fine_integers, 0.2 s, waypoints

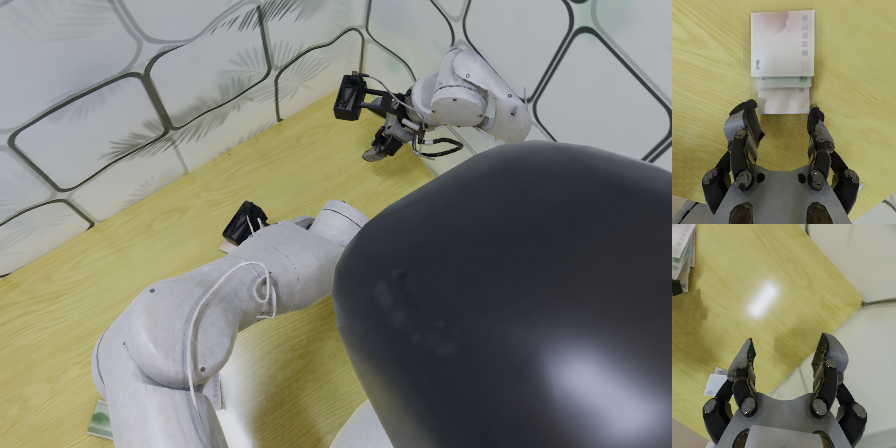R 509 -250 97, 38 34 -86, 67 -74 0, 83. L 423 -10 33, 36 18 -91, 45 -89 0, 63. Camera 114 87 1049, 29 -19 -94, -55 -84 0
50892,-24967,9656,-26750,-10283,-7291,8291,42270,-996,3348,-29033,-6943,-6149,6336

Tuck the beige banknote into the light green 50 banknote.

50877,-24970,9652,-26751,-10276,-7280,8360,43602,-257,3336,-28993,-6971,-6224,5932
